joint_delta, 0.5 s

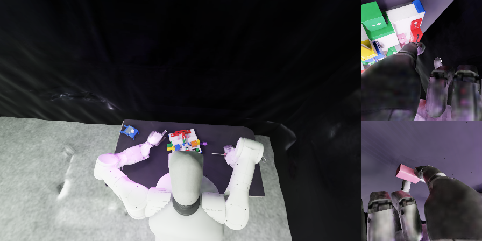R joints 123 -14 -97 102 -38 -40 -12, 431 -314 48, 0 -6 -100, -98 21 -1, 16, tips -37 -83 196, -34 -105 195, -18 -75 99, 1 -78 91, 19 -87 80. L joints 84 -56 -30 89 -134 -45 -32, 524 182 133, 69 -35 -63, 61 -19 77, 31, tips -44 76 197, -42 115 198, -17 75 101, 3 76 93, 21 82 84. Camera -86 36 1324, 53 2 -85, 8 -100 2

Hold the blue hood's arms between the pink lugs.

R500500500500500500500493t500500500i500499500 L428464575501530479503502t500501500
